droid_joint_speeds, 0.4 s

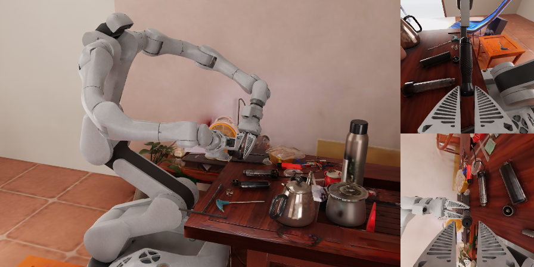R joints -33 -51 -39 -78 130 -72 -11, 496 -39 138, 10 86 -49, 4 -50 -87, 51. L joints 5 53 87 -73 -37 -6 -66, 507 102 63, -8 -70 -70, -99 13 -1, 32. Camera 967 -1666 827, -32 88 -34, 94 34 0

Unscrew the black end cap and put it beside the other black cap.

[0.11, -0.04, -0.27, -0.04, -0.01, 0.17, 0.14, 0.58, 0.00, 0.00, 0.00, 0.00, 0.00, 0.00, 0.00, 1.00]
